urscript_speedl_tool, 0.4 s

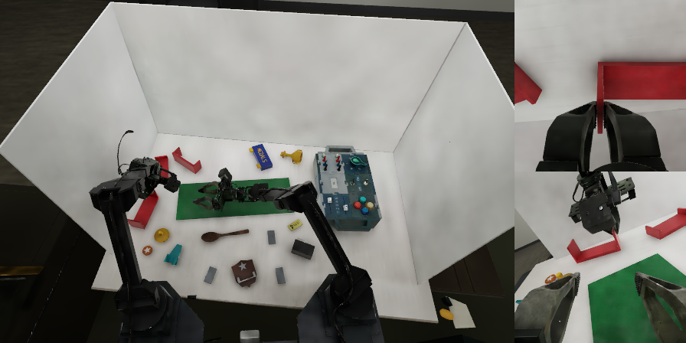R -224 976 565, -99 14 5, 10 40 91, 66. L -437 1007 606, -34 94 7, -20 0 -98, 6. Camera 1059, 0 82 57, 100 -1 0

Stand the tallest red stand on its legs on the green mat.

speedl(in_tool([0.000, 0.000, 0.000, 0.00, 0.00, 0.00]), a=5) # right
rq_move(0) # right
speedl(in_tool([-0.025, 0.000, -0.066, 0.00, 0.00, 0.00]), a=5) # left
rq_move(255) # left
